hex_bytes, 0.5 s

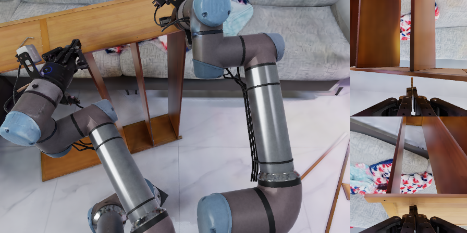R 0 490 649, -29 64 71, -93 0 -38, 0. L -285 472 508, 16 6 98, -99 0 16, 4. Camera 1479, 2 87 49, 100 -2 0

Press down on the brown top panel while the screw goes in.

800800800800800800FFF8318067FF800800800FFF
